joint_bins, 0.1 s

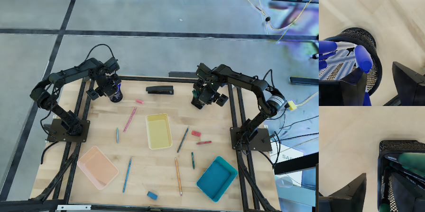R joints -44 94 67 -63 0 -97, 199 -262 99, -2 -2 -100, 61 79 -3, 26. L joints 54 89 62 -64 0 99, 205 304 101, -2 3 -100, -70 71 3, 28. Camera -298 -6 1039, 42 1 -91, 5 -100 1

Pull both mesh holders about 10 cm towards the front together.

128 128 128 128 128 128 85 128 128 127 129 128 128 90
